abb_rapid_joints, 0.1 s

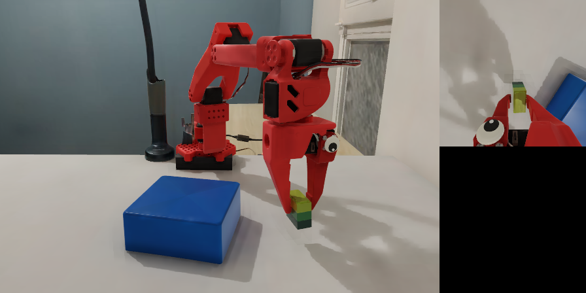R joints -28 42 -42 87 78, 240 130 51, 4 2 -100, 22 -97 -1, 15. Camera 574 54 215, -95 -5 -30, -5 100 -1
MoveAbsJ [-27.7,42.2,-41.6,87.2,78.4], vmax, fine, tool0;
g_MoveTo 15.2;

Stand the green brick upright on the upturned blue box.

MoveAbsJ [-27.8,31.1,-33.4,87.9,78.5], vmax, fine, tool0;
g_MoveTo 0.0;
